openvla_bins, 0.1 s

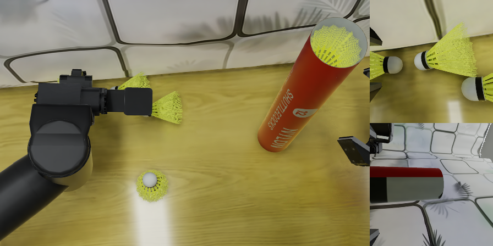R 229 -35 607, -82 -49 -29, 42 -86 28, 106. L -205 -55 860, -18 -12 98, -3 99 11, 51. Camera 844, 0 -31 -95

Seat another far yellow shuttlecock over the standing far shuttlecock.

128 128 128 128 128 128 254 128 128 130 128 128 128 119
